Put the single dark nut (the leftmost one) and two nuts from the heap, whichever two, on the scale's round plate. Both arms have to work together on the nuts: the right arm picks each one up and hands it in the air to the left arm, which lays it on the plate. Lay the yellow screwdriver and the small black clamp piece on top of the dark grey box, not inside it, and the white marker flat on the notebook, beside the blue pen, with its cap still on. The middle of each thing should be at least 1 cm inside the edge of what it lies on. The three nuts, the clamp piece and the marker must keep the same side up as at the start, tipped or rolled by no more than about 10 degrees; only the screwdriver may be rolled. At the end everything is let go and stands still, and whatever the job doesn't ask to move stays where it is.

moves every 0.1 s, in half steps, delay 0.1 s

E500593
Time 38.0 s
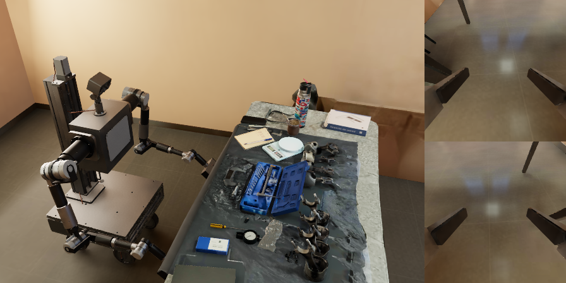C535 R475914545573563475466501406082e335882588 L524928745571566475466500406082e389884800 E500527

R498498494 E500593
R498500494 E500550
R499500496 E500510
hold
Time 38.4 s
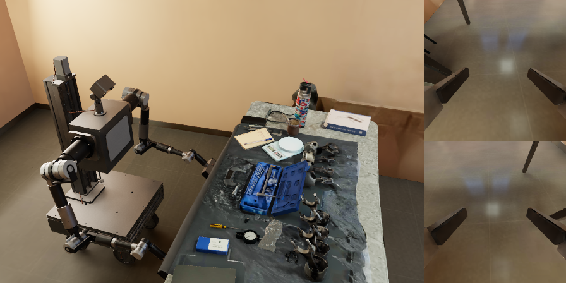C535 R475914545573563475466501406082e335882588 L524928745571566475466500406082e389884800 E500543

hold
R491480503 L493482505
R483460506501498502500 L484462508
R472432512501498504493 L475434513501500502495
R465412514499498504493 L468418518501500504495
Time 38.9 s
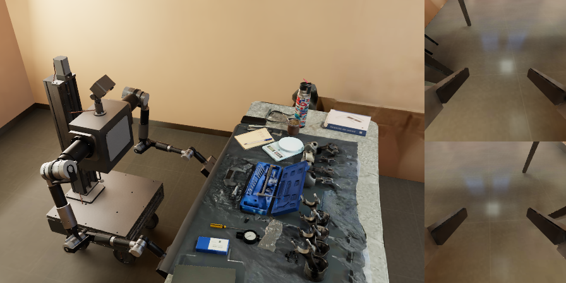C535 R472908546572565476467501406080e335882588 L522922746571566475467500406081e388884801 E500543

R464400517499498503492 L466406518501500502493
R464400517501496502494 L464406519501500502494
R463398515501496502493 L479414514503498501494
R479438507500498500494 L486444509500500500495
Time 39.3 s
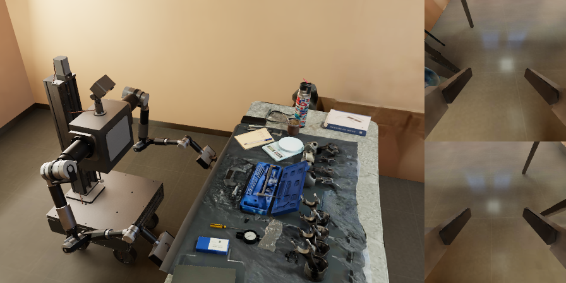C535 R464889550571567478469501405069e334880586 L515903750569568476467500406073e386883801 E500543

R496478501 L489472504e449472408
R482458509501500504500 L492460507501500504500e434422101
R484456508 L489462504497496503500
R496476501 L477476489491498503500e464418318
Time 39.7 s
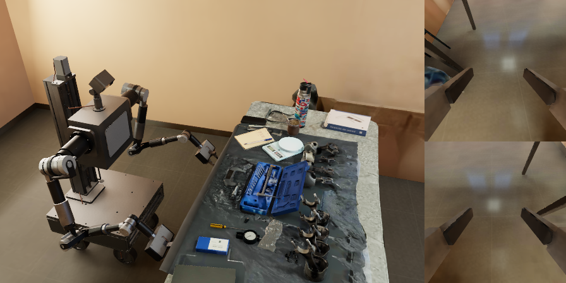C535 R461877552571567479470501405066e333873585 L514893752570568477467501406070e379874774 E500543

R485454505501498504495 L490464501498498507495e506428390
R487456507501498502495 L495458504497496503495
R500476500 L492468503
R486456507499498504500 L493462509502500506500
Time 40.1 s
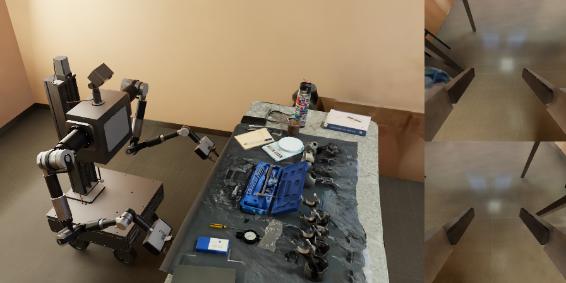C535 R459872552570568479470501404062e331865585 L512888753569569476467500405066e377862756 E500543

R487454507 L494460506501500502500e496450501
R498476501 L491466505498500494500
R491454505501500502494 L493460509503500508495
R492452507501500502494 L494458506502500506495e506450498
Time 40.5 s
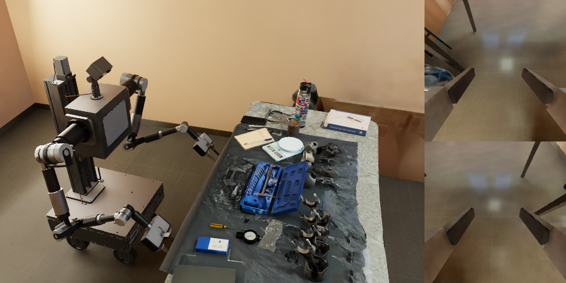C535 R456865553568571480471500404058e329856586 L508882755565573477467500406063e374852757 E500543

R501474502 L497466503
R491454505501498504500 L496462508503500508500
R493454505 L496458508501500504500
R502474499 L498466505
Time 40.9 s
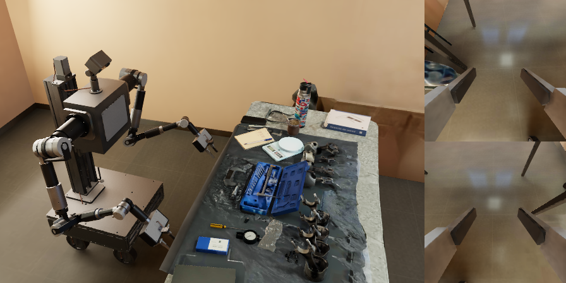C535 R456855554569570481472501404056e328847586 L510871755566571477467500406062e376844756 E500543

R497454503501500502494 L498460507503500508495
R499454504501498502494 L496456506501500504495
R503428503501498502500 L509432507502500506500
R498452501 L493456509502500506500
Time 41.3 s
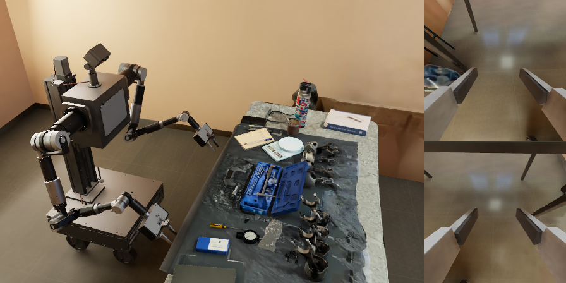C535 R455849555567572482473501404051e329840585 L508866757563575478467500406058e377836756 E500543

R506472498 L503464501498500494500
R503454501501498502495 L498458507500502506495
R505454502501498502495 L498456507501500504495
R511430500 L512430509501498504500
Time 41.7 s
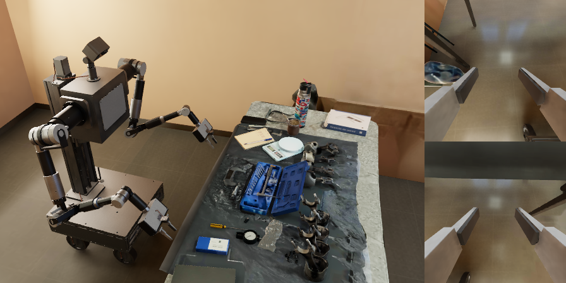C535 R457838555568572482474501403047e331830584 L510855758563575478467500406054e380826755 E500543

R503452503 L494456506501500504500
R519430500501498502494 L513428508501500502495
R513454500501498504494 L497456510501500504495
R524428496498498501500 L513428508501500504500
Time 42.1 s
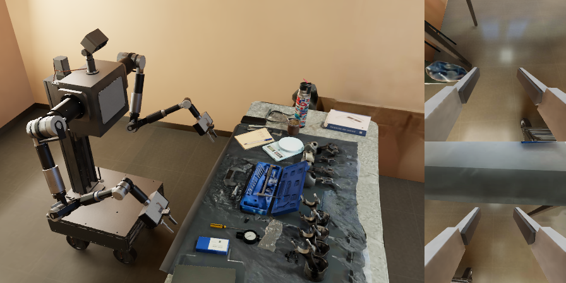C535 R459827554567573483474500403042e335819583 L510844760560577479467500406051e384816753 E500543

R511456500 L496456508502500506500
R530434496501498502494 L518428515503498501495
R541418496502496506494 L513418525505500513495
R561398491501496502493 L535398532507500519494e635468497
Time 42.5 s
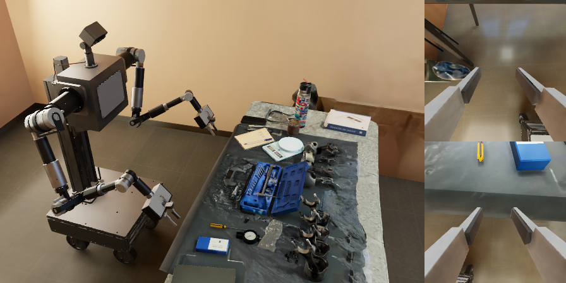C535 R464814554563576485476500403037e345809580 L509833763552583481466500406047e395808753 E500543

R568404489501496502494 L544402540508498523495
R572408487501498502492 L550404546511500524493
R574406487501498502494 L553406547511500524494e656460570
R568414489501496502494 L550414546510500522494e639454576
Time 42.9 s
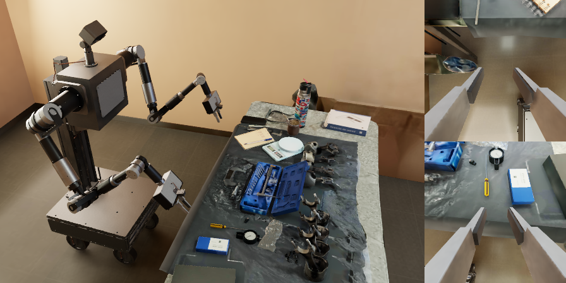C535 R478796552562578487479501402027e366798575 L517814771535593487467499406039e424800757 E500543

R564420490501496502495 L546422547511500519500
R544442493 L535440532507500513500
R530460496 L522458522503500509500
R514482497 L510480509
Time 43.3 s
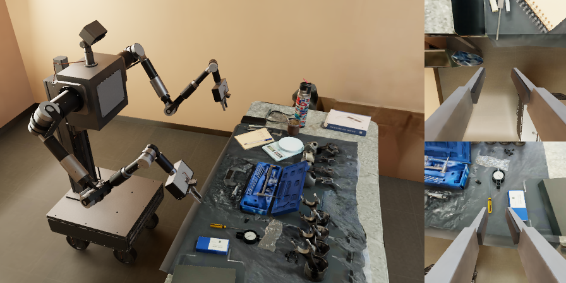C535 R487785550561578488480501402023e379789573 L524803778525597491467500406035e443792766 E500543

R504492501 L505490502
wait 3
B505500500
B510500501
B515500501
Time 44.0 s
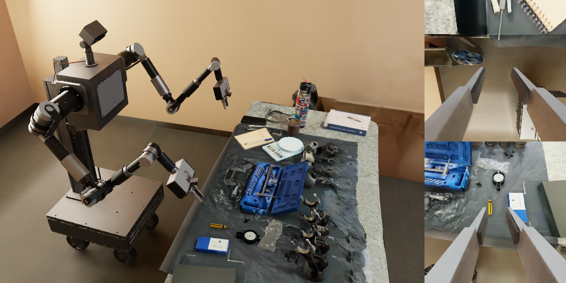C535 R489783550561578488481501402023e381787572 L525801779523597492467500406035e447790766 E500543

B519500501
B520500502
B520499502
B520499502
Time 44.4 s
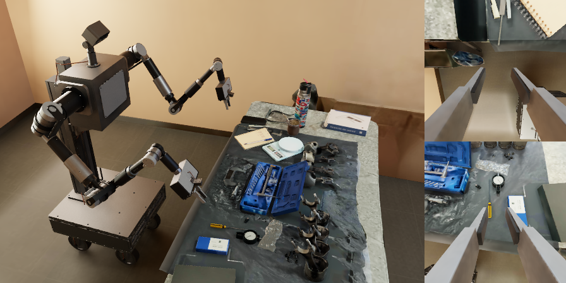C535 R493783549561578488481501402023e385787571 L529801777523597492467500406035e450790765 E500543

B520499502
B520499502
B520499501
B520499501
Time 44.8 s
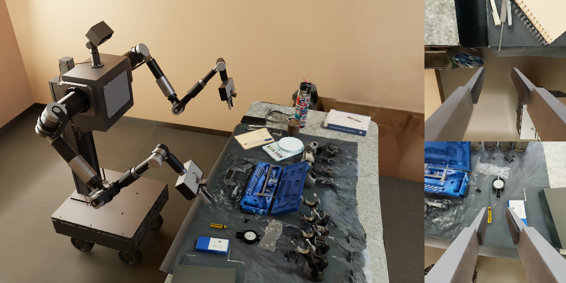C535 R498783548561578489481501402023e390787569 L534801776523597492467500406035e455790764 E500543

B520499502
B520499502
B520499502
B520499502
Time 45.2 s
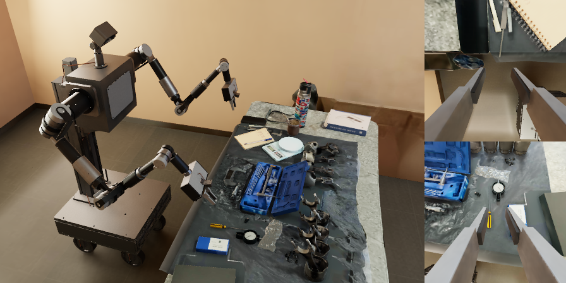C535 R503783547561578489481501402023e395787568 L538801775523597492467500405035e459790763 E500543

B520498502
B520498502
B520498502
B520499502
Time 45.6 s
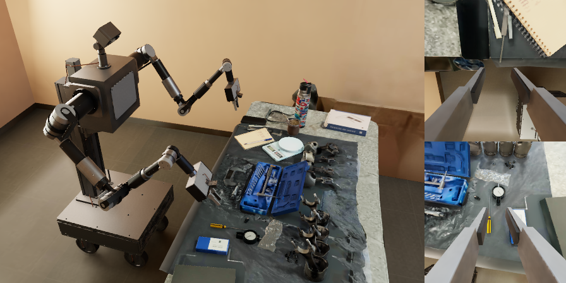C535 R509784545561578489482501402023e400787566 L542801774523597492468500405035e464790761 E500543

B520499502
B520499502
B520499502
B520499502
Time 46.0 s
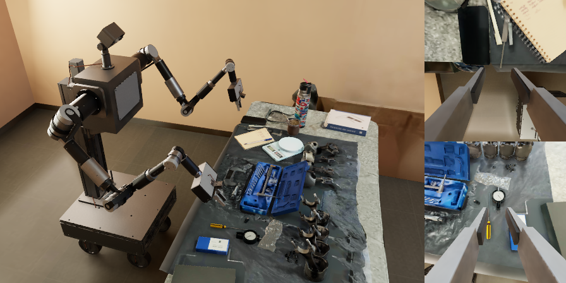C535 R513784545562578489482501402023e405787565 L546801773523597492468500405035e467790760 E500543

B520499502
B520498501
B520498502
B520498502
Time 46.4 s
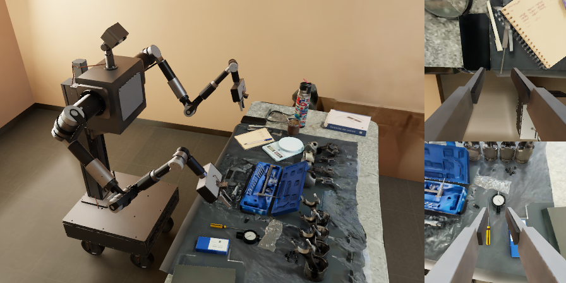C535 R519784543562578489482501402023e411787563 L551801772523597492468500405035e472790759 E500543

B520499502
B520499502
B520499502
B520499502
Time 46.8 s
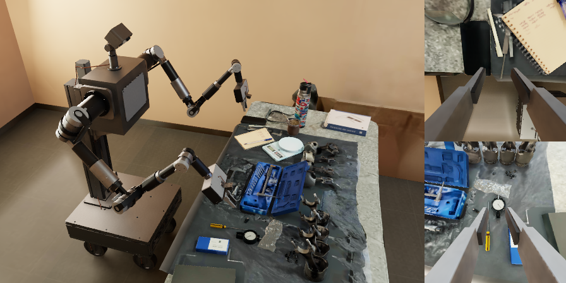C535 R524784542562578490483501402023e416787562 L555801771523597492469500405035e477790757 E500543

B520499502
B520499502
B520499501
B520499502
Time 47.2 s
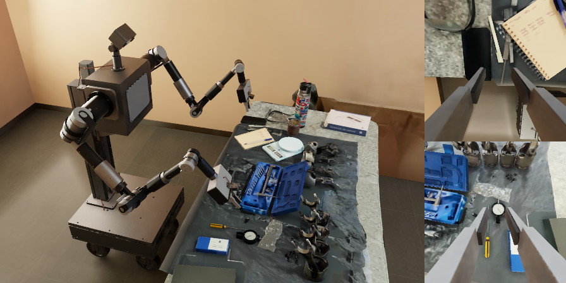C535 R529784541562578490483501401023e421787560 L560801770523597492469500405035e481790756 E500543

B520499502
B520499502
B520499502
B520499502
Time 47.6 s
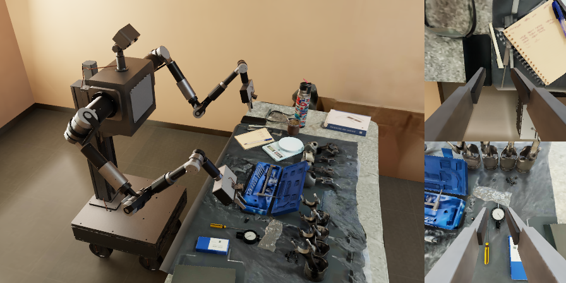C535 R534784540562578490483501401023e425787559 L564801769523597492469500405035e485790755 E500543

B520499502
B520499502
B520499501
B520499501
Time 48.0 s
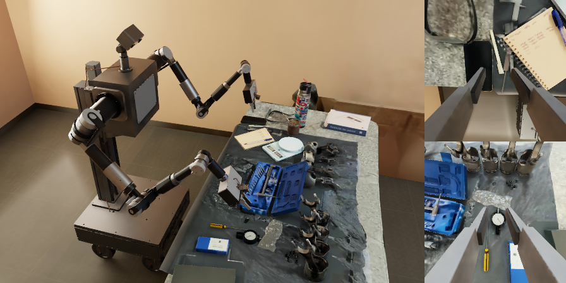C535 R539784539562578490484501401022e430787557 L568801768524597493470500405035e490790754 E500543

B520499502
B520499502
B520499502
B520499502
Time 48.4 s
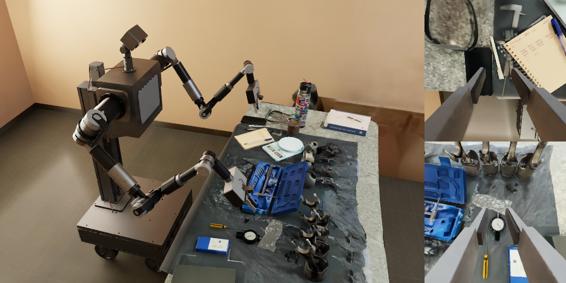C535 R544784538562578491484501401022e435787556 L572801767524597493470500405035e494790752 E500543

B520499502
B520499502
B520499502
B520499502
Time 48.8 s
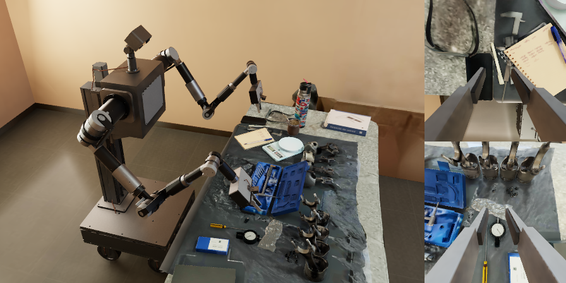C535 R549784537562578491484501401022e441787554 L577801766524597493470500405035e498790751 E500543

B520499502
B520499502
B520499501
B520499501
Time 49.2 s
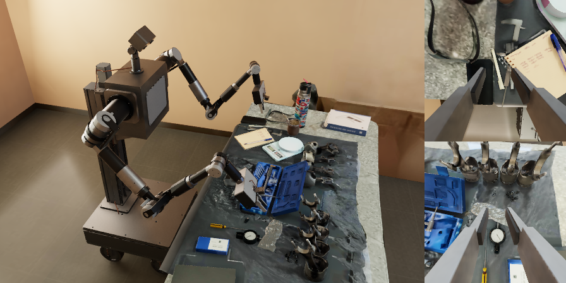C535 R555784535562578491485501401022e446787553 L582801765524597493471500404035e503790750 E500543

B515500501
B510500501
B505500501
hold
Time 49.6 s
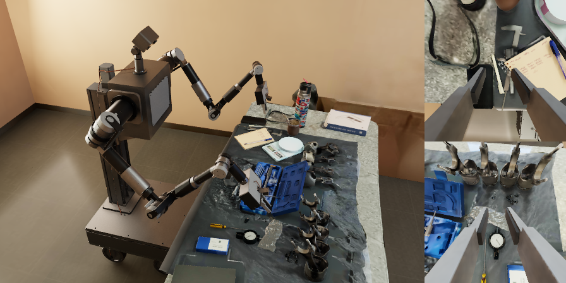C535 R558784535562578491485501401022e449787552 L585801764524597493471500404035e506790749 E500543

hold
hold
L490542503500484508500e485508486
L465618508504456526500e459520460
L449634505505454532500e453522456
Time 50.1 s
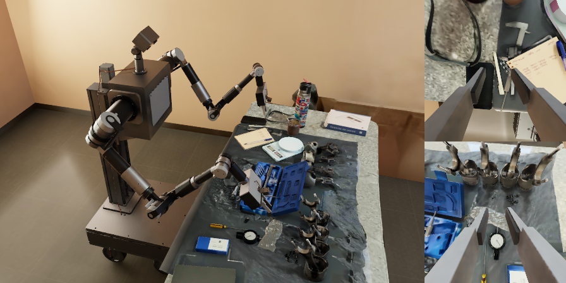C535 R559784535562578491485501401022e450787552 L582812766516599497487500401035e504791747 E500543

L468570497503478516500e474510476
L493516498
hold
hold
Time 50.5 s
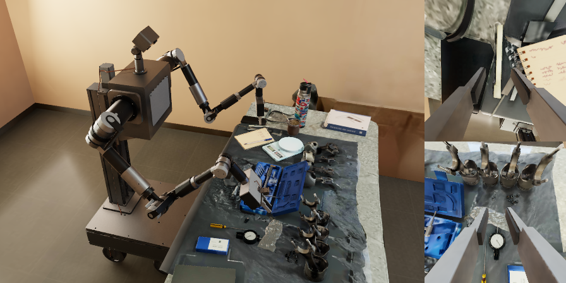C535 R559784535562578491485501401022e450787552 L578822766509600500497500400035e499794743 E500543

hold
L496502499500500500492
L491506498500500500492
L491508498
L492506500e492512521
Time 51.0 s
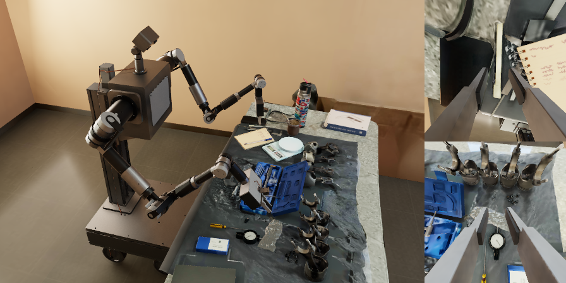C535 R559784535562578491485501401022e450787552 L577823766509600500497500400028e498794743 E500543

L494502500e495512526
L495504504501500502492
L494506502500500500492
L494504500
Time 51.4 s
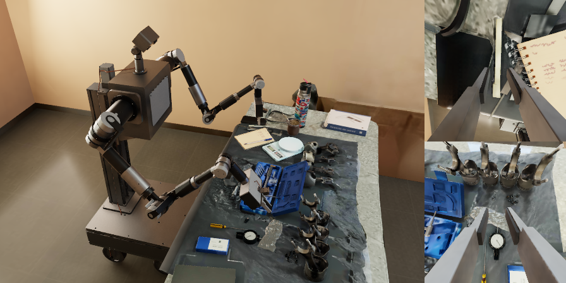C535 R559784535562578491485501401022e450787552 L576823766509600500497500400021e497796746 E500543

L492504500
L494506500e494510523
L494506500e493512525
L493504504
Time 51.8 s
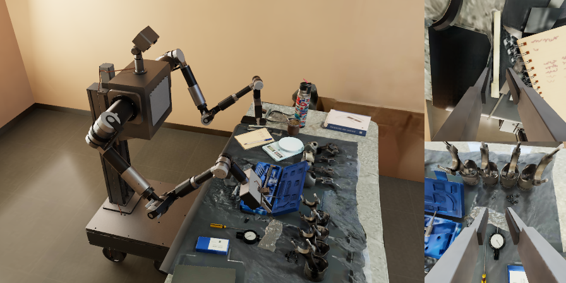C535 R559784535562578491485501401022e450787552 L574825766510600499497500400021e495798747 E500543

L494504502501502502495
L494504500500502500495
L494504500
L496504499e494506516
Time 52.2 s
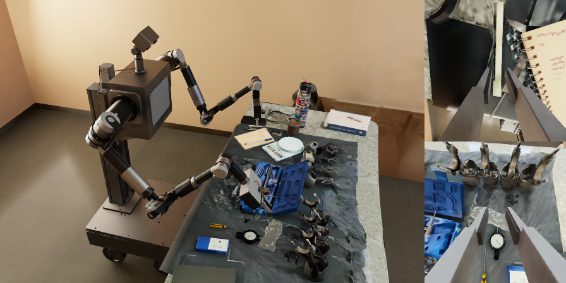C535 R559784535562578491485501401022e450787552 L573826766509600500496500400017e494799749 E500543

Le499504517
hold
hold
hold
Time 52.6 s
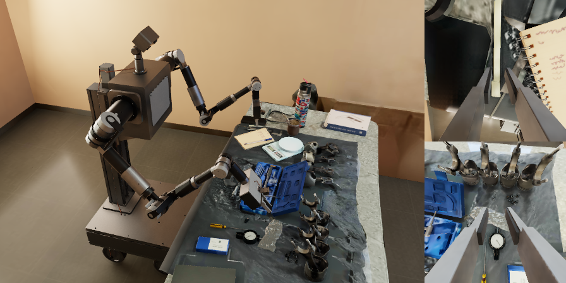C535 R559784535562578491485501401022e450787552 L573826766510600499496500400017e493800750 E500543

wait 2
L498502501
L497506503501498502500
L497508503
L498508501
L498508501
L500506500e496506516
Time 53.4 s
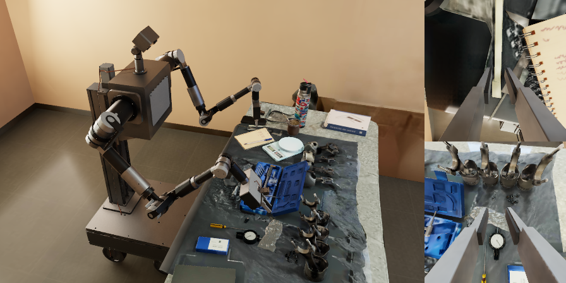C535 R559784535562578491485501401022e450787552 L572827766509600500496500400017e493800751 E500543

L500504500e498504520
L499504502
L500506500
L500506500
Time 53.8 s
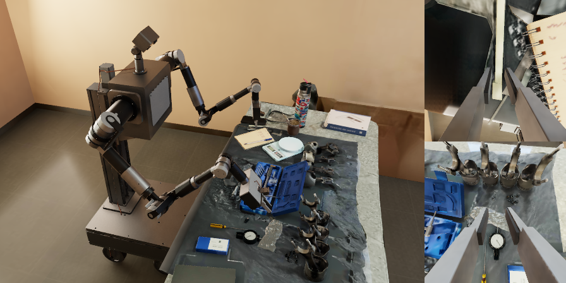C535 R559784535562578491485501401022e450787552 L572829766509600500497500400017e492801753 E500543

L500504500
L500504500
L500506500
L500506500e496504514
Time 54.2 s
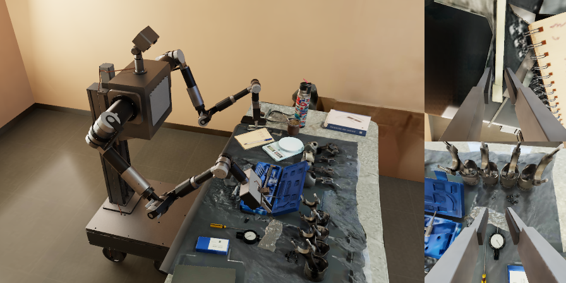C535 R559784535562578491485501401022e450787552 L572830766509600500497500400017e491801753 E500543

L500500500
L500500500
L499500498
L499496498
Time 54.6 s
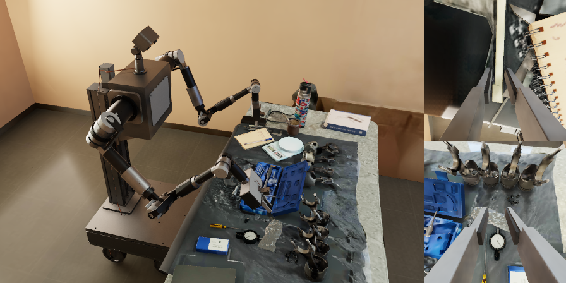C535 R559783535562578491485501401022e450787552 L572830766509600500497500400017e491802755 E500543

L498496501
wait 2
L500500500
L500500500500500500483
L500500500500500500483
L500500500500500500492
L500500500500500500492
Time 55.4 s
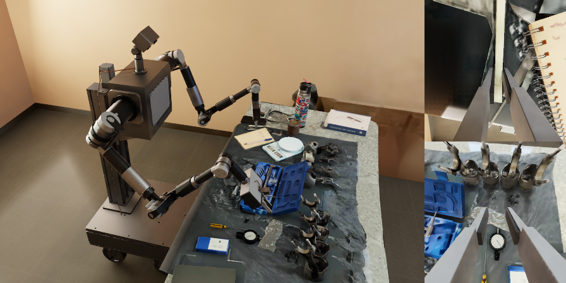C535 R559783535562578491485501401022e450787552 L572830766509600500497500400009e491802755 E500543

L500500500500500500492
L499482498
L500466500
L500450492
L497436482
L497438476
